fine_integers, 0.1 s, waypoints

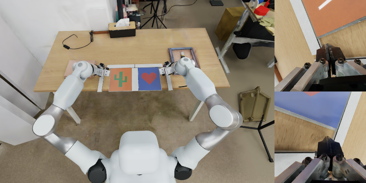R 663 -203 14, 63 26 -74, 68 28 68, 0. L 674 208 15, 62 -30 -73, -66 31 -69, 0. Camera -101 4 886, 55 -1 -84, -4 -100 -2
66296,-20329,1358,14487,21619,8431,0,67442,20797,1465,-13874,21991,-8771,0

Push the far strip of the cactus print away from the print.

66319,-20418,1349,14476,21576,8442,0,67643,20853,1169,-13856,22000,-8730,0
